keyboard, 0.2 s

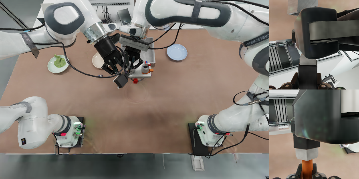R -47 523 294, -30 68 -67, -95 -19 23, 15. L -51 465 246, 50 62 -60, 86 -43 28, 28. Camera 937, -1 94 35, 100 1 0

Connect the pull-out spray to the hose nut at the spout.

R> r3 s1 z17 L> x28
